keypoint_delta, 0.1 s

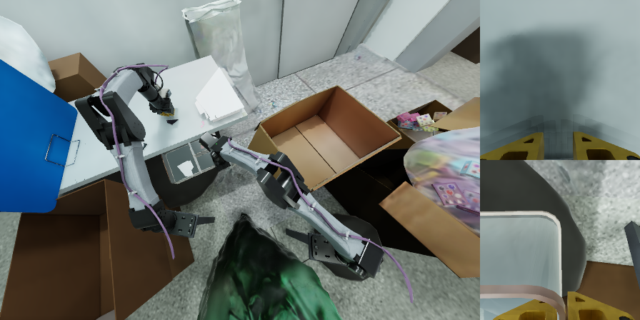R -146 652 264, -24 96 12, 40 21 -89, 2. L -407 536 509, 0 99 16, 100 -1 5, 13. Camera 559, -6 92 40, 100 6 0

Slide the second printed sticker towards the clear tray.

R500500500502501496498499504 L507522499494500500503499499
